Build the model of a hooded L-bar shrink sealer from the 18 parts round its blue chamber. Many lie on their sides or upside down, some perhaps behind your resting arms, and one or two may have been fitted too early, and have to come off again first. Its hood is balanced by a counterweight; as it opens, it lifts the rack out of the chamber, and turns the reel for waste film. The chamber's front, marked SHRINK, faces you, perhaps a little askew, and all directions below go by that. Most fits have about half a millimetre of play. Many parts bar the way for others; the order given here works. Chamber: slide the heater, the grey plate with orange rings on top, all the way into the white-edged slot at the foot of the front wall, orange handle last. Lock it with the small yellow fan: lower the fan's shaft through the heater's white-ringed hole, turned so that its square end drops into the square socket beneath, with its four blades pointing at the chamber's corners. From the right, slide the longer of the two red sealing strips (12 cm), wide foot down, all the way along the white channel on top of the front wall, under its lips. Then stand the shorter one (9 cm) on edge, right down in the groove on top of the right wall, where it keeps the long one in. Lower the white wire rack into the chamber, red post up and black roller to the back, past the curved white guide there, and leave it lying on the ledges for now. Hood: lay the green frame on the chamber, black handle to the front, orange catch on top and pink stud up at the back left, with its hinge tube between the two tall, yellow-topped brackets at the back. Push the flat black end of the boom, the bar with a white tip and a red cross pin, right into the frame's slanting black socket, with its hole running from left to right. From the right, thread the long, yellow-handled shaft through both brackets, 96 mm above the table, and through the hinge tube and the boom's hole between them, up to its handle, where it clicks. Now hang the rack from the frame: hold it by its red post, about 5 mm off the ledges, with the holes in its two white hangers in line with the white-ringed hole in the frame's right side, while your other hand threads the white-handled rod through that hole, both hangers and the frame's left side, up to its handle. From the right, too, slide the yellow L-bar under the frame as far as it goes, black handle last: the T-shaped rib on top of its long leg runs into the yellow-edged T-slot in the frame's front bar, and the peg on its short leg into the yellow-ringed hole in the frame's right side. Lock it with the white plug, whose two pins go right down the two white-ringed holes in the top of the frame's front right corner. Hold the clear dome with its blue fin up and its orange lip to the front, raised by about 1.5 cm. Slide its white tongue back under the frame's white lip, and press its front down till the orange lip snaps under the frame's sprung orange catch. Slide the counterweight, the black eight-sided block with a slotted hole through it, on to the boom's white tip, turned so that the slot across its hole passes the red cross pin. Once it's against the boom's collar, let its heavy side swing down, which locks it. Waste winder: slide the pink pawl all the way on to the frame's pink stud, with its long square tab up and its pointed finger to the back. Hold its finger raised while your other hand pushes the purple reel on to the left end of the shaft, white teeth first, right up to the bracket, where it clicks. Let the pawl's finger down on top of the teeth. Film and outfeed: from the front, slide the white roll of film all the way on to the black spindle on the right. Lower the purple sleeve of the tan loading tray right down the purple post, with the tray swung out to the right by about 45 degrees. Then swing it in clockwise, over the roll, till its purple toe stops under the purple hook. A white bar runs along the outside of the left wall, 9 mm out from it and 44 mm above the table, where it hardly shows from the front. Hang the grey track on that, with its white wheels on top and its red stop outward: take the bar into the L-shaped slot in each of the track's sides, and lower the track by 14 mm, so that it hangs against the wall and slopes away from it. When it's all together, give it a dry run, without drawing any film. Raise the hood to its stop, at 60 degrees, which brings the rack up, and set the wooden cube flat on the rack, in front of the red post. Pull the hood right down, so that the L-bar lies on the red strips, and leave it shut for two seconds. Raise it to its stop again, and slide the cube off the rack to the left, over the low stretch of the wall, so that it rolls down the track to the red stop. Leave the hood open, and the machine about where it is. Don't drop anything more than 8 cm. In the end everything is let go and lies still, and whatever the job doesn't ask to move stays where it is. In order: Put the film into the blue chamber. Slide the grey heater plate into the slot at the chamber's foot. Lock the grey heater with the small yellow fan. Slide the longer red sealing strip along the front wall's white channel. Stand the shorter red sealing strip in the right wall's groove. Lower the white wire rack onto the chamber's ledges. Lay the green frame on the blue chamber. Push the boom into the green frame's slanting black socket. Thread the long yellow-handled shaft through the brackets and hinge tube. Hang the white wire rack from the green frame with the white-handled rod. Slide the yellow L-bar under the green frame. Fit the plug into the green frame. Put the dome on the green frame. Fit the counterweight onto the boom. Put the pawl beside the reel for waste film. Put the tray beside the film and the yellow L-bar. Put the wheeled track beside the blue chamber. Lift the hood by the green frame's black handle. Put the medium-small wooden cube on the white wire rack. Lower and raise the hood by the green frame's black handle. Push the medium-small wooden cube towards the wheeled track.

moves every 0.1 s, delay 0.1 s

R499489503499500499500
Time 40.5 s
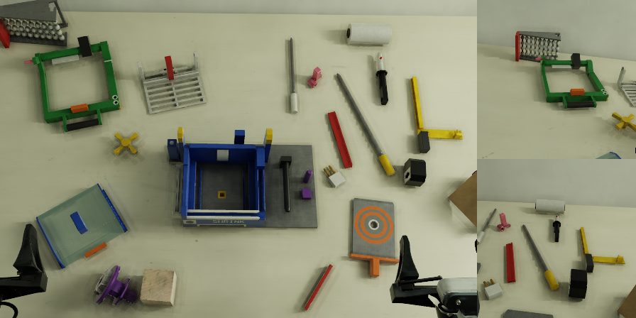C565 R580665296503524597600493499100 L422665298491519598599492510100

R497478507498500498500
R497461518495501498500
R498449527494502500500
R498446539493502501500
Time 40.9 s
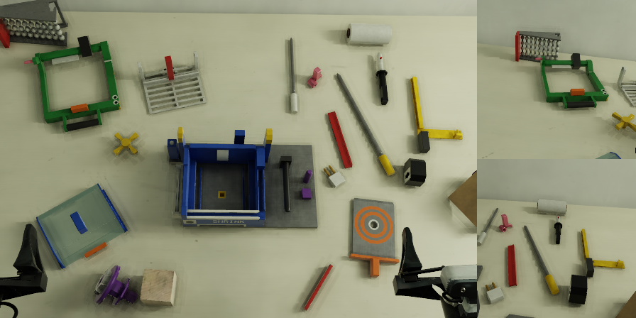C565 R579656300502530595600492501100 L422665298491519598599492510100

R498449547493503501500
R499462548493503501500
R499473545494503500500
R500480543494502500500
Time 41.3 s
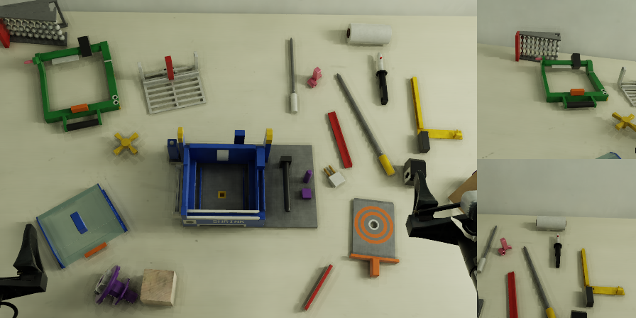C565 R579640317504537593600494498100 L422665298491519598599492510100

R500488529495501500500
R499491530495501500500
R500493535495501501500
R500493543494501500500
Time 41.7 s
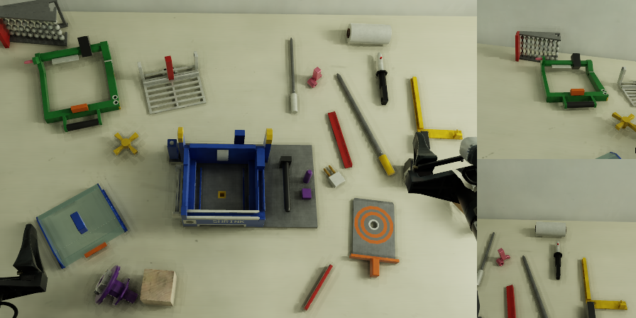C565 R579637327504542590600494499100 L422665298491519598599492510100

R501494532496501500500
R501497532496501501500
R502501536495502500500
R501500543495502501500
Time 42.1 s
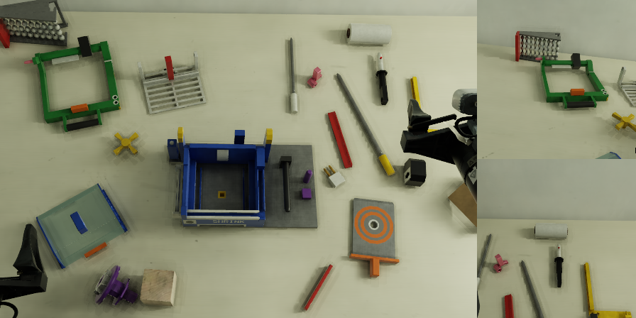C565 R578637337504547588600495498100 L422665298491519598599492510100

R501501532497501501500
R502504532497501500500
R502506536496502500500
R501507544496502500500
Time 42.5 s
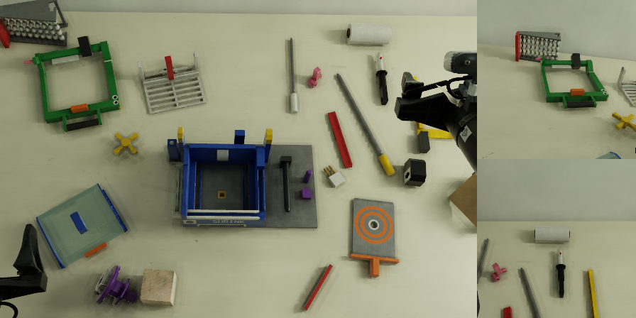C565 R578638348504551586600495498100 L422665298491519598599492510100

R502505532497501501500
R502509531497501501500
R502512534496501500500
R502515541496502501500
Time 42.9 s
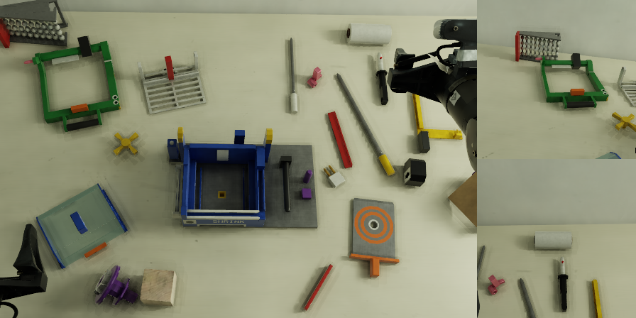C565 R578641360504554584600496497100 L422665298491519598599492510100

R502512530497501500500
R503514529497501500500
R503517532496502500500
R503521538496502501500
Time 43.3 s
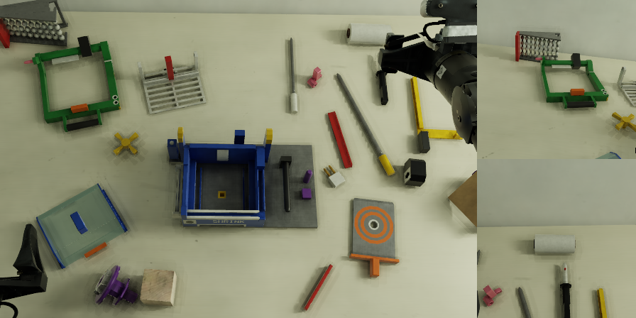C565 R577647372504558582600496497100 L422665298491519598599492510100

R503516527497502501500
R503519526497502500500
R503521528497502501500
R503525534496502501500
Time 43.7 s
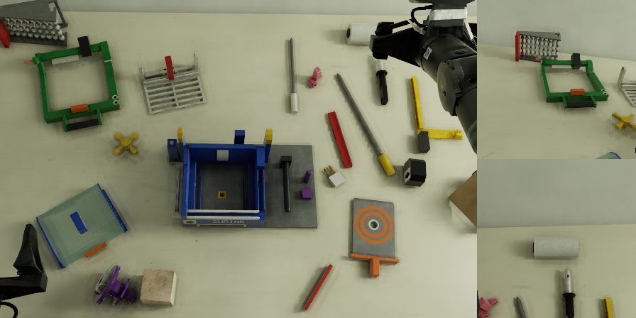C565 R577653381505561579600497496100 L422665298491519598599492510100

R503519525497501500500
R504522524497501500500
R504525525497502501500
R504530530496502501500
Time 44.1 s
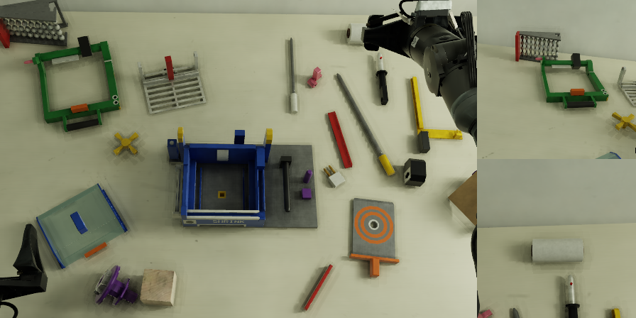C565 R577660388505563577600497496100 L422665298491519598599492510100

R504523521497502501500
R504525520497502501500
R504527522497502501500
R504533526497502501500
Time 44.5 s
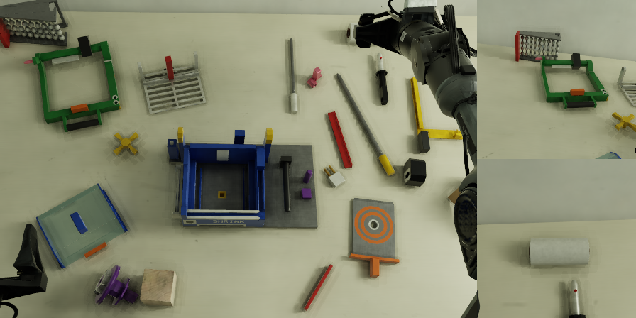C565 R577670396505566575600497496100 L422665298491519598599492510100

R504525518497502501500
R504528517497502501500
R505530518497502501500
R504533520497502501500
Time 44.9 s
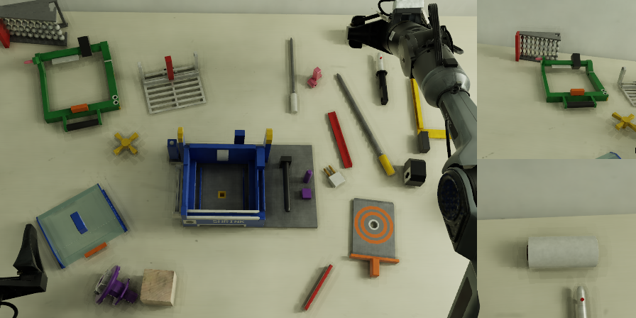C565 R577680402506569572600497495100 L422665298491519598599492510100

R505527515497502501500
R505524512498502501500
R505520510
R505518510499502501500
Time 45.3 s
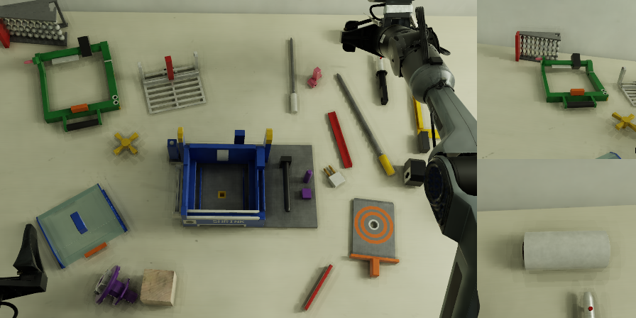C565 R577689405506571570600497495100 L422665298491519598599492510100

R505516509
R505512509
R505509507500502501500
R505507507
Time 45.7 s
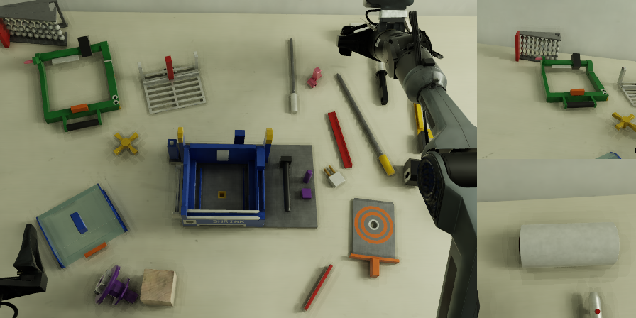C565 R577694407506572569600498494100 L422665298491519598599492510100

R505507507
R505507506500501500500
R505508506
R505505505
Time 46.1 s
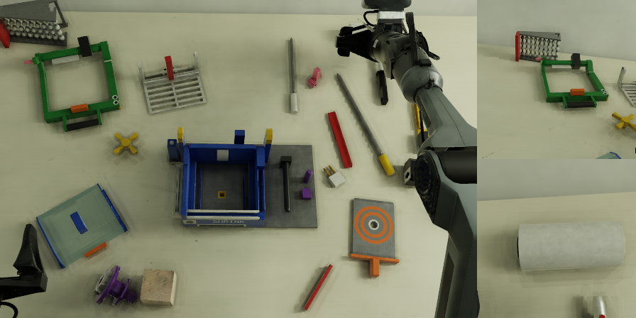C565 R577696408506572569600498494100 L422665298491519598599492510100

R505503503
R505501503
R505500503
R505500502
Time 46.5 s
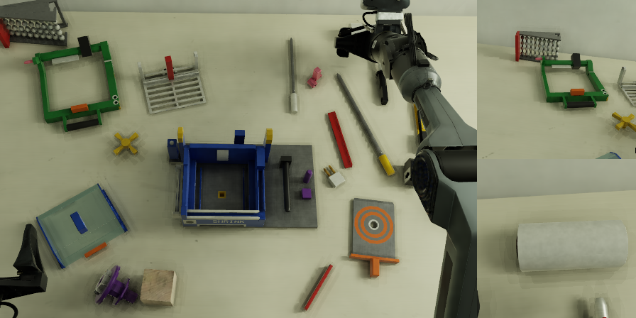C565 R577697408506573569600498494100 L422665298491519598599492510100

R505500502
R504500502
R503500501
hold
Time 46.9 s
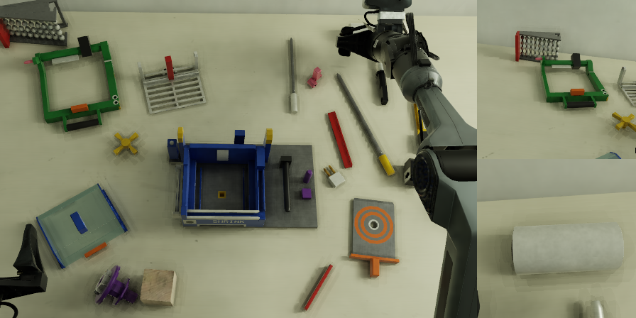C565 R578697409506572569600498493100 L422665298491519598599492510100

hold
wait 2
R503505506500499500500
R506509512500498500500
R507515518500497500500
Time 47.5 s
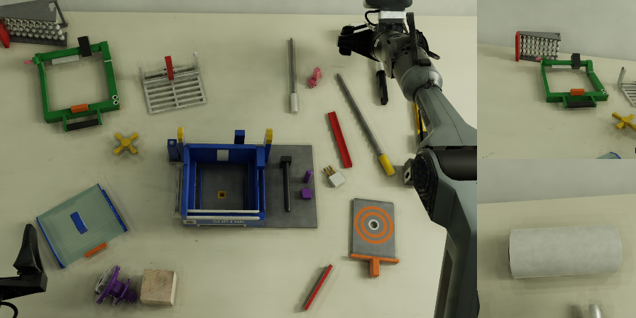C565 R579698412506571570600498494100 L422665298491519598599492510100

R507520520499497501500
R503520517498497501500
R501518514
R499513510
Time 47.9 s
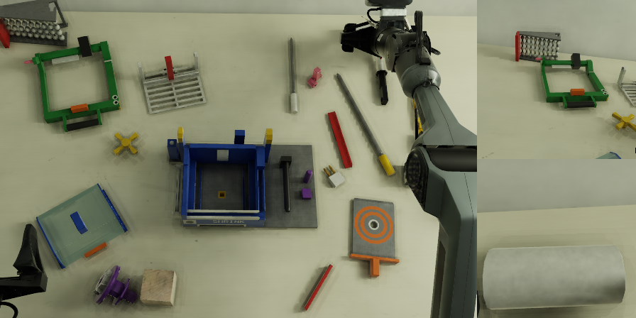C565 R581704417504572569600499496100 L422665298491519598599492510100

R498510509
R498506505
R498502502
hold
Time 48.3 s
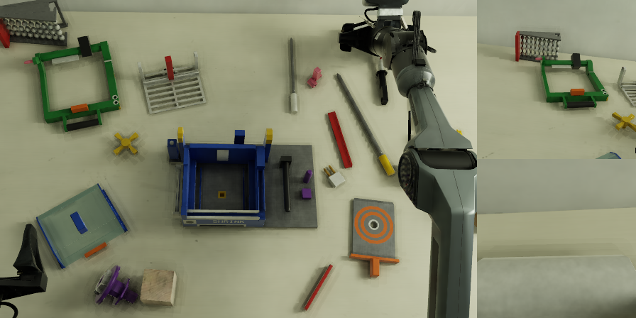C565 R581707420504572569600498496100 L422665298491519598599492510100

hold
hold
R498501499500500500488
R499500499500500500488
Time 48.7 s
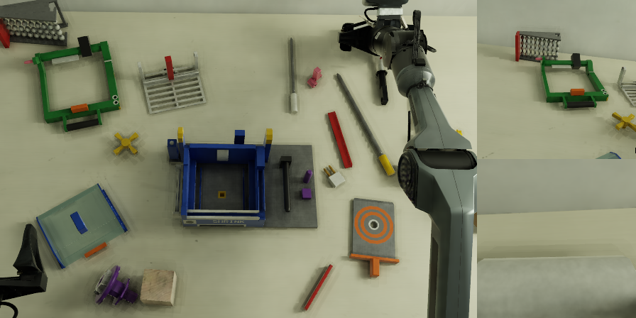C565 R581706420504572569600499496095 L422665298491519598599492510100

R499501499500500500493
hold
hold
hold
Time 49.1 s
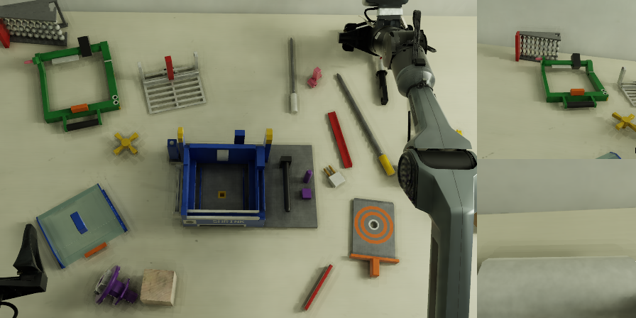C565 R581706420504572569600499496090 L422665298491519598599492510100

R499501500500500500460
R499500500500500500460
R499501500500500500460
hold
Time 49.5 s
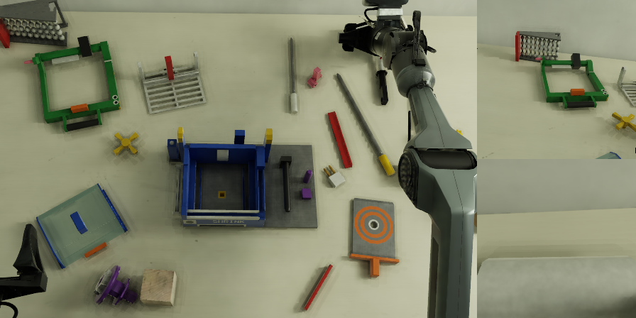C565 R581706420504572569600499496090 L422665298491519598599493510100

hold
R500491500
R500481499
R500469499
R500457500
R499458503
R499464505504500501490
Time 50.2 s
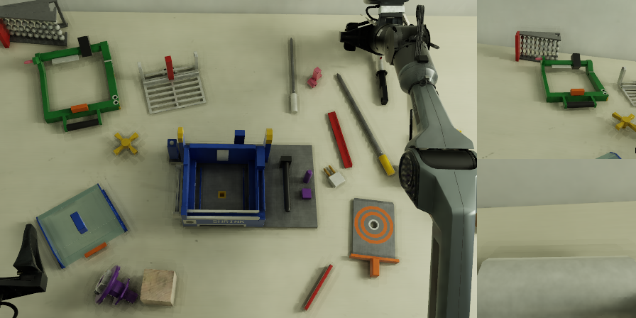C565 R581702418504575566600498496090 L422665298491519598599493510100

R499474505504500501490
R499482504503499500490
R499484504503499500490
R499484504504499500490
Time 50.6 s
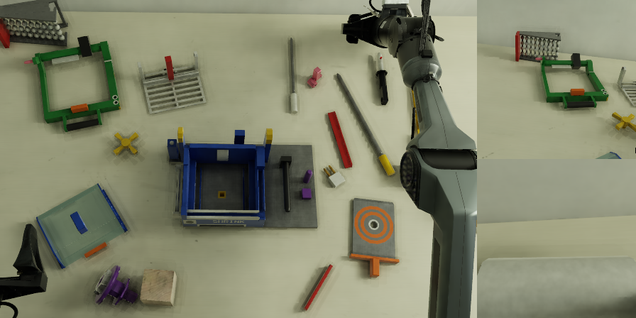C565 R581699419504574567600499496090 L422665298491519598599493510100

R499487503503499500490
R499490502
R500493502
R500495502
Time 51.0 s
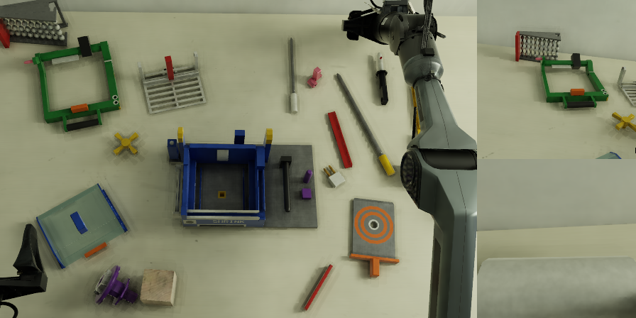C565 R581697419503574568600499497090 L422665298491519598599493510100

R500496501
R500498501
hold
hold
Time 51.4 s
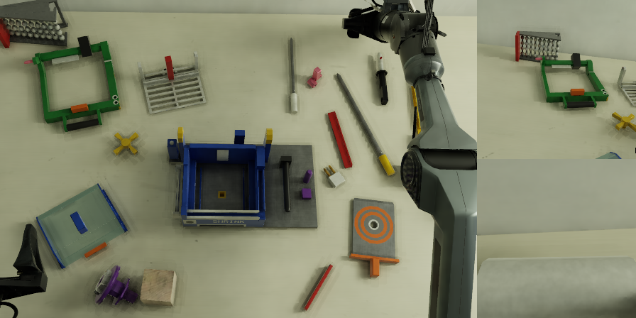C565 R581696419503573568600499497090 L422665298491519598599493510100

hold
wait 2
R489497496499500504490 L500490502503501503500
R477494492498500508490 L501481504505502506500
R467489486496500512490 L502470507508503510500
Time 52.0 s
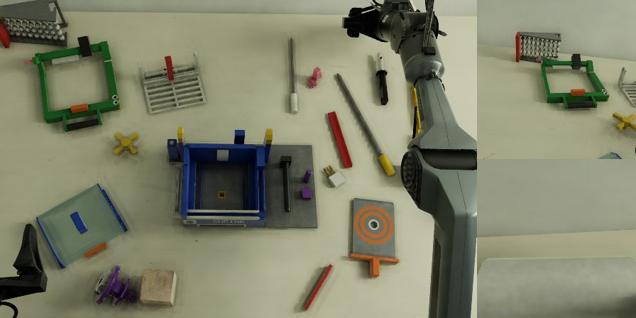C565 R578694418501573568600503496090 L422663299491517598599496509100

R460487481495500515490 L503462508510503512500
R456487478494500516490 L503459508512503513500
R469494482494500511490 L502470506509502509500
R472495480494501511490 L503474504508502508500
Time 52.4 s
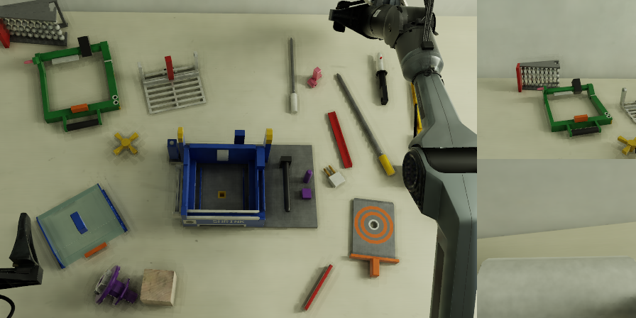C565 R566687414490574567599517497090 L423653301492506600600506507100

R471495477493501512490 L503476503507502507500
R466493473492501514490 L504474504508502508500
R474495480494501511490 L503479503506502506500
R472494477493500511490 L503478503507502505500
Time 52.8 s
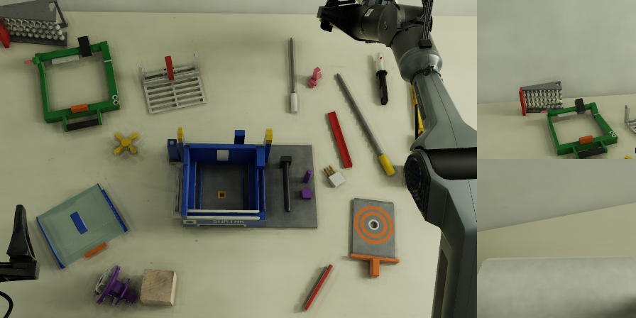C565 R559684409482575564596528495090 L423648302493500600599512507100

R471494473492500512490 L503477503507502506500
R468493469491501514490 L504473503508502507500
R474496476493501510490 L503478502506502506500
R473495475492501510490 L505481504504502508500
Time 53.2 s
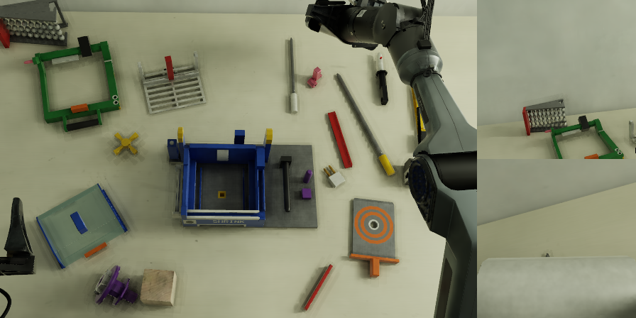C565 R550679402473575561592539492090 L424642302495493600598517507100

R473495471491500511490 L506482506503503511500
R470494465490500513490 L507481507503503513500
R477497473492500510490 L505484505503503510500
R476496472492500510490 L506482505504503510494
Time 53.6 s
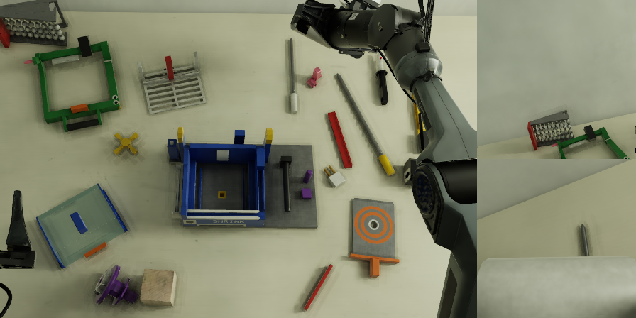C565 R541675394464574557586550489090 L426638304497491600596529505099

R475496468491501511490 L508479506505503512494
R472494463489501512490 L510475507506504514500
R478497471491500509490 L508479504506503511500
R478496470491500509490 L508481505505503511500
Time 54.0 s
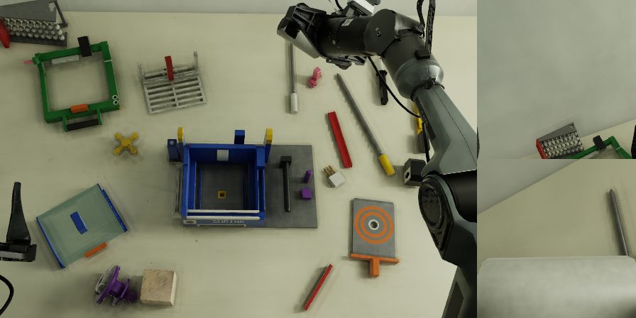C565 R535671387458573553580557485090 L428633305501487599591540504095

R478497466490500511490 L510482506505504512500
R475495460489501512490 L512480507506504514500
R480498469491500509490 L509484505505504511500
R479497467491500509490 L510485504505504511492
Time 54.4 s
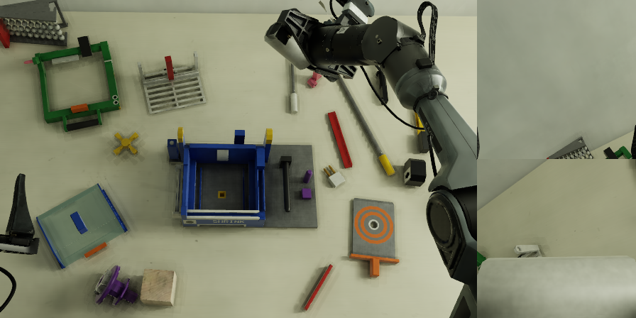C565 R528667378450571549574565480090 L431629307506483598586552504095

R480497463490500510490 L511486505504504512492
R478496457488501512490 L513484507505504514500
R482498468490500509490 L510487505504504510500
R482498467490500509490 L511488505504504511495
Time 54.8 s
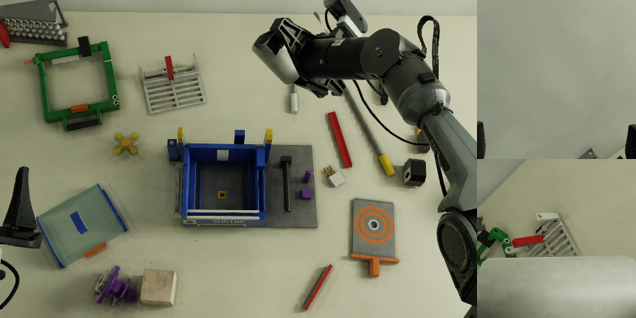C565 R523664368444569546566571475090 L434626309511480597578562503087

R482498462489500510490 L512489506504504512495
R480497455487500512490 L514488507505505513500
R484499466490499509490 L510490505504503509500
R485498465489499509490 L511491504504503510500
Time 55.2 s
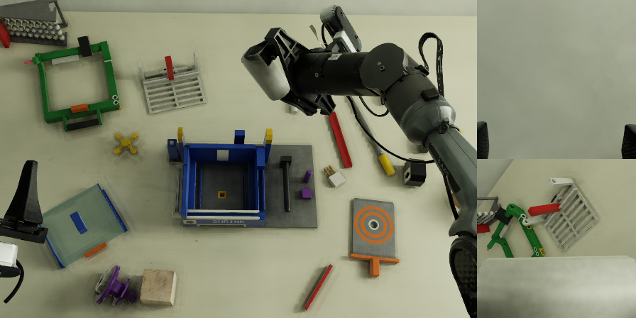C565 R517660358436565541557576468090 L438624310519479596568573503083

R485498460488500510490 L512492505504503512500
R483498453486500511490 L515492506504504513500
R485500463489499509490 L512492505503504509500
R486500463488499509490 L513494505503504509492
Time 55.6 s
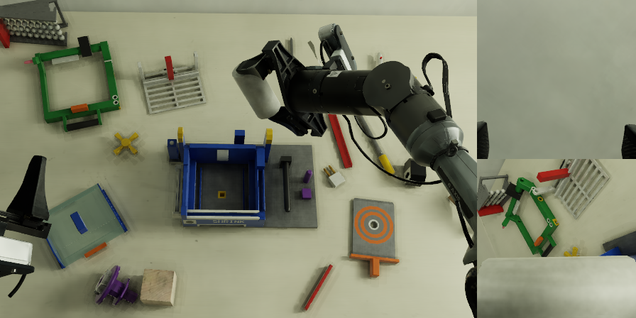C565 R513657347430561537548578461090 L442623312525479595558581503081

R487500459487500510490 L515495505504505511492
R487499452485500511490 L518496505505505514500
R486498448485500512490 L519496505505506514500
R487498447484499513490 L520497505505506514500
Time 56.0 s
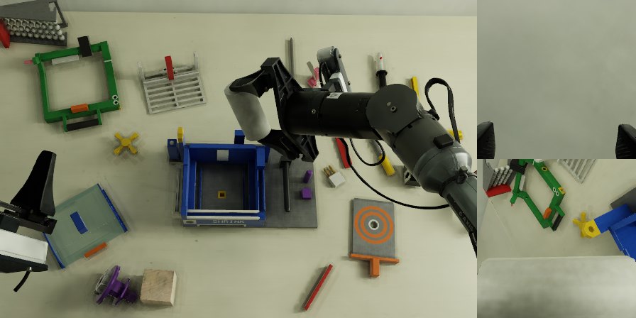C565 R510654335424556533538579452090 L447624313533480592545589503076

R488499449484500512490 L519498505504506513500
R490500449484500512490 L520499504505507514492
R491500448484499512490 L520501504505507515492
R492501451484499512490 L520501503505507514500
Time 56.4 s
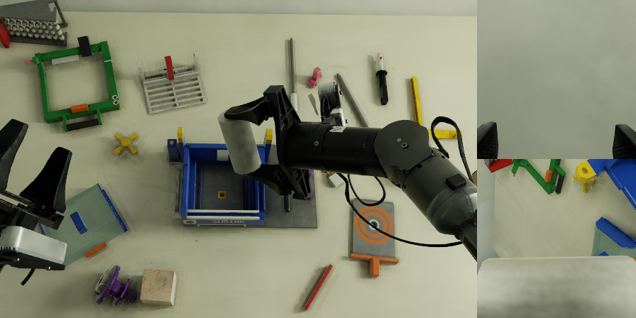C565 R507652322419551530527577443090 L453625314541482590532595504068

R494501450483499512490 L521502503505507514495
R495502449483499512490 L522503502506508515495
R496503452484499511490 L521503502505508513500
R496504467488499508490 L524505501506509515500
